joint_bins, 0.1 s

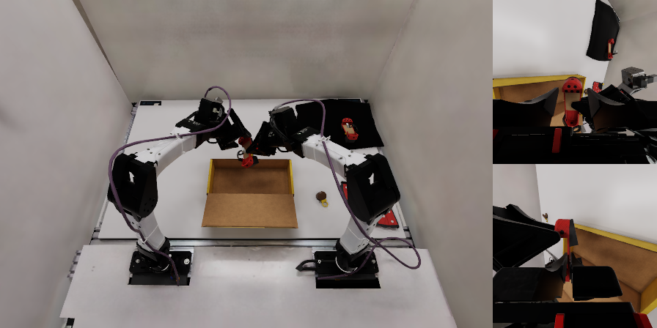R joints 31 99 73 -14 -21 48, 353 6 173, 43 66 -61, 6 -70 -71, 3. L joints -25 101 79 -22 13 -50, 398 44 176, 55 -50 -67, 11 -75 65, 66. Camera -209 2 946, 54 2 -84, 1 -100 -2

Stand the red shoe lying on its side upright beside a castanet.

128 128 128 128 128 128 0 128 128 128 128 128 128 195
